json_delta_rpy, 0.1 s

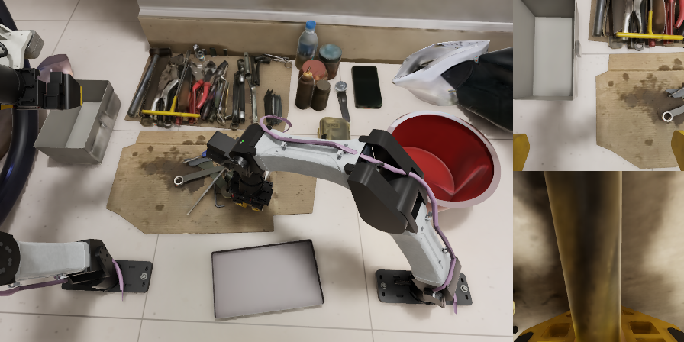R 183 36 16, -13 6 -99, -26 -97 -3, 18. L 273 407 304, 47 -1 -88, 2 -100 2, 94. Camera -83 -6 722, 46 4 -89, 4 -100 -2

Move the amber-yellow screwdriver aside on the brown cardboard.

{"right": {"position": {"x": 0.4, "y": -0.2, "z": 0.0}, "grip": 0.00}}
